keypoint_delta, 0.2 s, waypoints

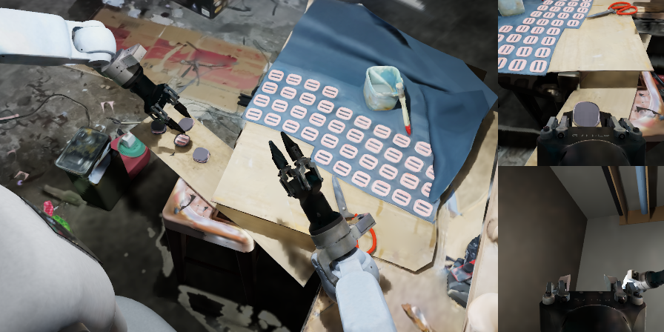R 56 691 522, -49 -46 74, -33 88 34, 58. L -167 922 751, 64 74 -21, -33 2 -95, 44. Camera 963, 0 83 56, 100 0 0

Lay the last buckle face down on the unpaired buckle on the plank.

R500501500499504501502497498 L495517507498507521485508488
